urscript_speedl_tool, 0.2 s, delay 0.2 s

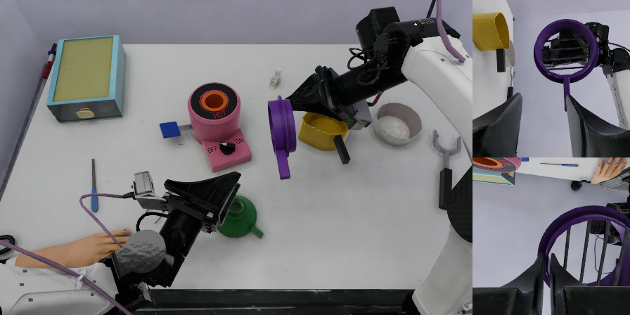R 102 496 402, -75 66 0, 9 10 -99, 4. L -8 534 263, 43 -6 90, 2 -100 -7, 44. Camera 727, 0 86 51, 100 -1 0

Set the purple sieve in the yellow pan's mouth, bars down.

speedl(in_tool([-0.006, -0.005, 0.000, 0.00, -0.03, 0.00]), a=5) # right
rq_move(255) # right
speedl(in_tool([-0.023, 0.005, 0.000, -0.01, -0.02, -0.09]), a=5) # left
rq_move(120) # left
